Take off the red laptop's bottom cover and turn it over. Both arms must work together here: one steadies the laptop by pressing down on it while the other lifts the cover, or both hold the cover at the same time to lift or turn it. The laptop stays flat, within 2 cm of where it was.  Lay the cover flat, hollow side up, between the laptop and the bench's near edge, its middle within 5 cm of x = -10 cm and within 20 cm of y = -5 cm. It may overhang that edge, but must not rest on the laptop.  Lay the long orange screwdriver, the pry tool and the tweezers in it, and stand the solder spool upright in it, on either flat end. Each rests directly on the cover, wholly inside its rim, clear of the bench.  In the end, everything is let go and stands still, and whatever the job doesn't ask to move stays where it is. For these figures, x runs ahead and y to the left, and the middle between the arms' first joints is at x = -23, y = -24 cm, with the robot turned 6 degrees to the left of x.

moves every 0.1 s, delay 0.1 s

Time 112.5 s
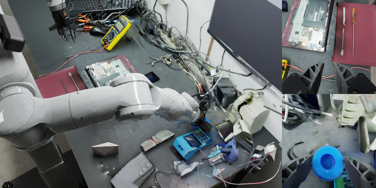C550 R567738409548582531554500416059e493627356 L416706506524592467418501442018e360591486

R501495504
R501484504
R502473504
R497466504501497499490
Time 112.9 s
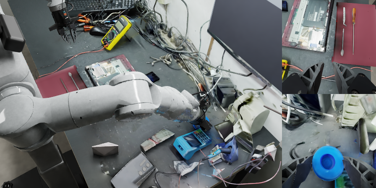C550 R567735409548582530554500416059e493624356 L416706506524592467418501442018e360591486

R491465502501495499490
R479463503501490500490
R471460504500485500490
R467458503500484500490
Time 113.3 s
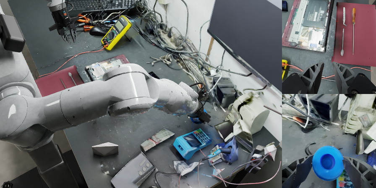C550 R560722411544582536564500423059e490612351 L416706506524592467418501442018e360591486

R467457503501485500490
R466458503501485499490
R466458503501484499490
R466459504501484500490
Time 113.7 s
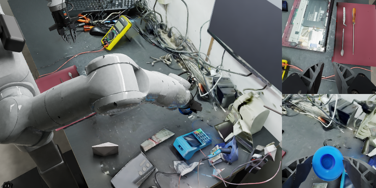C550 R545707412534582545580500440059e484598343 L416706506524592467418501442018e360591486

R467458503501485500490
R481474502501492499490
R496489501
hold
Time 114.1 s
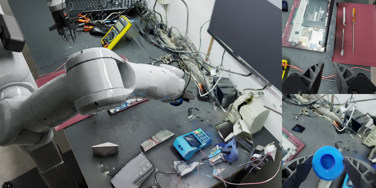C550 R535695413526582551589500454059e477590337 L416706506524592467418501442018e360591486

R500498500
R501498500
R501498500
hold
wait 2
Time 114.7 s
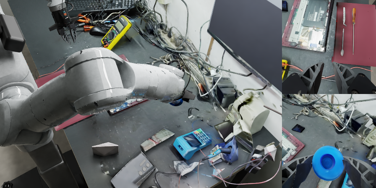C550 R535694413527582551589500454059e477589338 L416706506524592467418501442018e360591486

hold
R494503505499497499490e500500505
R477512518496490497490e501499517
R450527535492480494490e501499534
R419541547491470493490e500502549
R390551548491463495490e497506559
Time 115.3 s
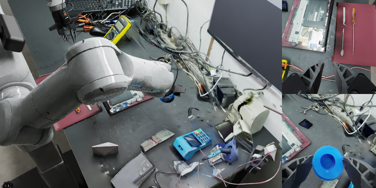C550 R523701423523583550596490473059e477589347 L416706506524592467418501442018e360591486

R365556539493458498490e493511565
R345555524496456502490e488517567
R402534506497474504490e492512540
R400528494497475506490e490514537
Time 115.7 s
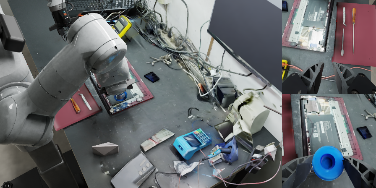C550 R472720438497586551595486528059e474593371 L416706506524592467418501442018e360591486

R374526486500468508490e484519545
R401520482498478509490e489515532
R422512476499483508490e490514525
R419506475501481508490e487514526
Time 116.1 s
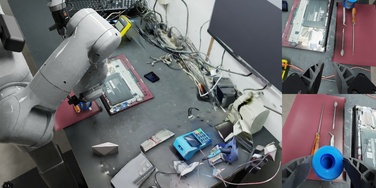C550 R433728435473585546581494558059e470599384 L416706506524592467418501442018e360591486

R429505471498484508490e489512521
R472502488499494504490e496506509
R493501497
R498501499
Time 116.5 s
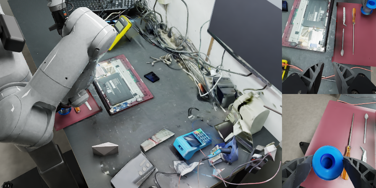C550 R413729428459582540571500571059e467602390 L416706506524592467418501442018e360591486

R498501499
R498501499
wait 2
R499512500
R500523500
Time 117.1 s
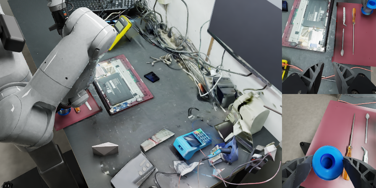C550 R413730428459582540571500571059e467603391 L416706506524592467418501442018e360591486

R499521498e514526503
R499513499e517521496
R499505501500501500521
R499501501501501500521
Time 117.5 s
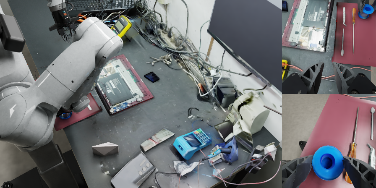C550 R413737428459582540570500571061e470611392 L416706506524592467418501442018e360591486

R499499500500500500516
R499500498
hold
hold
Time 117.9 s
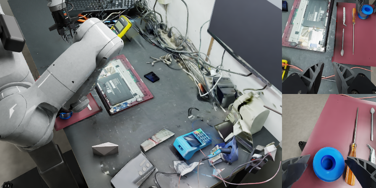C550 R412737428459582540570500571078e471611392 L416706506524592467418501442018e360591486

hold
R501490499
R501481499
R509474501e507478478
R515470501e508473472
R523467502
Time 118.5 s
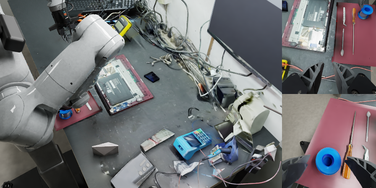C550 R414729427459582540570501571078e472604386 L416706506524592467418501442018e360591486

R527466502
R531465502
R531465502
R520480502
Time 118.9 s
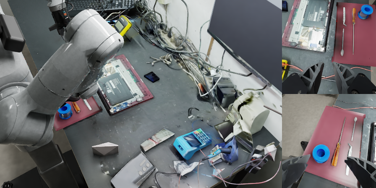C550 R424715427458582539570501572078e472592373 L416706506524592467418501442018e360591486

R508494502
hold
hold
hold
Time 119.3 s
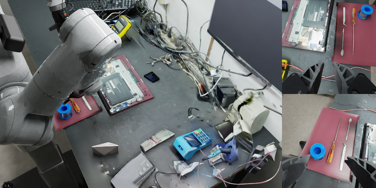C550 R428712428459582540570500571078e471589368 L416706506524592467418501442018e360591486

hold
hold
hold
hold
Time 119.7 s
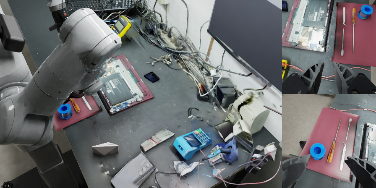C550 R428712427459582540570500571078e471589368 L416706506524592467418501442018e360591486

hold
hold
hold
hold
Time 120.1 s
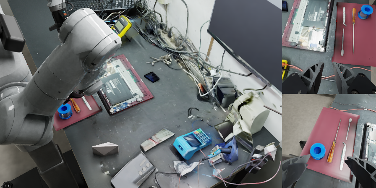C550 R428712427459582540570500571078e471589368 L416706506524592467418501442018e360591486

hold
hold
hold
hold
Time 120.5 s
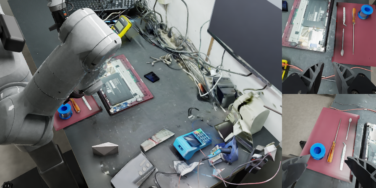C550 R428712427459582540570500571078e471589368 L416706506524592467418501442018e360591486

done
